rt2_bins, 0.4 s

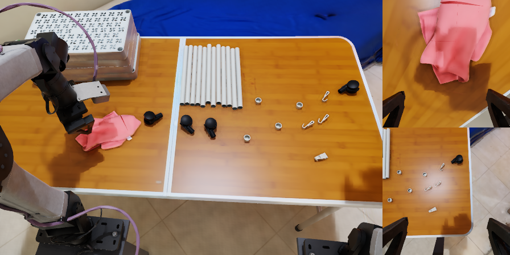R 276 -351 324, 51 0 -86, 1 -100 1, 90. L 273 369 103, 4 2 -100, -79 -62 -4, 90. Camera -73 2 704, 49 9 -87, 10 -99 -5

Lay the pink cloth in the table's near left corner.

0 128 128 128 128 128 128 0 128 129 126 128 129 126 0
